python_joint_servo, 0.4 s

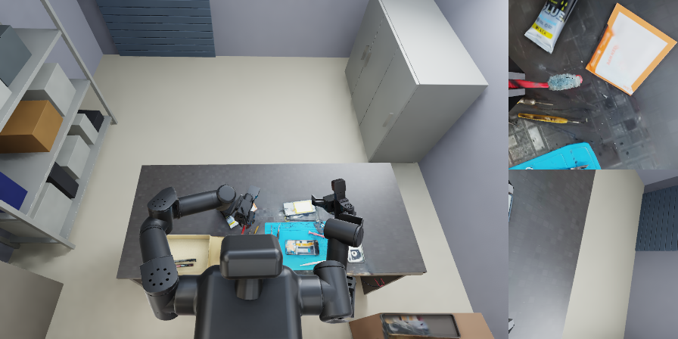R joints -1 -12 -15 -135 20 73 52, 464 -323 219, 79 23 -57, 29 -96 1, 107. L joints -71 25 -94 -89 146 42 72, 366 22 77, 0 0 -100, -36 -93 0, 9. Camera -127 -1 1329, 54 -1 -84, 0 -100 2
right.servo_j([-0.021, -0.211, -0.259, -2.360, 0.355, 1.275, 0.905])
right.gripper.move(0.107)
left.servo_j([-1.241, 0.435, -1.648, -1.560, 2.542, 0.732, 1.259])
left.gripper.move(0.009)

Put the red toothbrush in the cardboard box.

left.servo_j([-1.248, 0.443, -1.646, -1.569, 2.545, 0.735, 1.261])
left.gripper.move(0.002)
